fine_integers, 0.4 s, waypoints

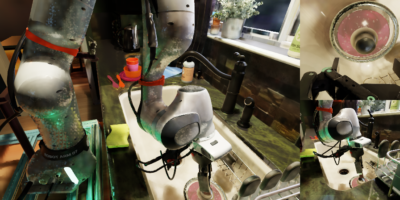R 431 -143 -78, 22 -20 -95, 55 83 -5, 88. Camera 163 -428 454, 19 83 -52, 97 -23 0
43148,-14340,-7820,8157,27480,-1974,8816

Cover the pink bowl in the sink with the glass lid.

41897,-13107,-1240,8123,27531,-1757,8851
